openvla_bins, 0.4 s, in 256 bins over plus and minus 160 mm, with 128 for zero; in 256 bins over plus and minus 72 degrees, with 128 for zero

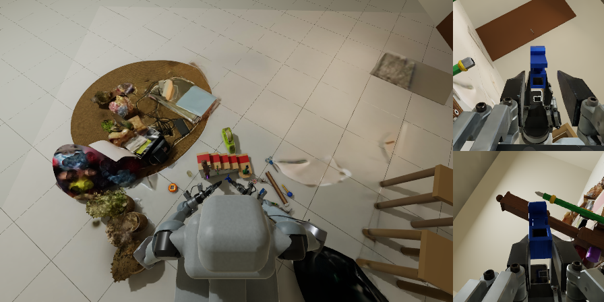R 26 194 1191, -80 -60 -7, -2 -10 100, 20. L -41 207 1190, 80 -59 -5, 1 10 -99, 32. Camera 1453, 2 -41 -91

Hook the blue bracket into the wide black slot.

131 122 132 123 136 121 0 127 128 146 127 124 127 181
